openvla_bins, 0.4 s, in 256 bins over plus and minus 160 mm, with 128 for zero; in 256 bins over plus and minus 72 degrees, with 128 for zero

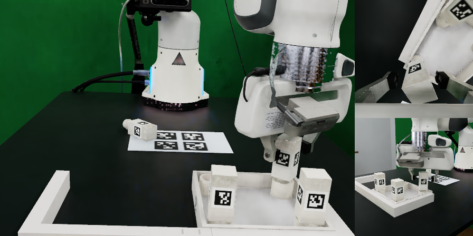R 168 46 602, -5 96 28, -84 11 -53, 58. Camera 289, 5 -96 -28

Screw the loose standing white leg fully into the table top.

128 128 128 130 93 117 187
